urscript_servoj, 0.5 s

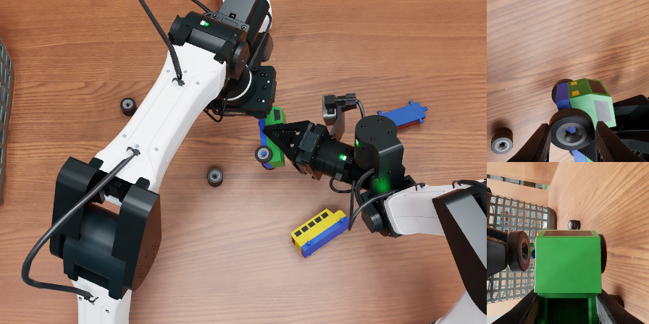R joints 19 106 31 52 -39 67, 350 -14 108, 48 84 -26, 1 -31 -95, 31. L joints -25 118 104 -64 15 -18, 381 12 150, 6 -34 -94, -20 -93 32, 27. Camera 24 60 916, 33 -3 -94, -4 -100 2
servoj([0.3264, 1.8498, 0.5452, 0.9093, -0.6823, 1.1618]) # right
rq_move(173) # right
servoj([-0.4277, 2.0662, 1.8216, -1.1179, 0.2696, -0.3152]) # left
rq_move(184) # left

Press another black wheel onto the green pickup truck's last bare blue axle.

rq_move(255) # right
servoj([-0.4256, 2.0757, 1.8218, -1.1263, 0.2718, -0.3099]) # left
rq_move(193) # left
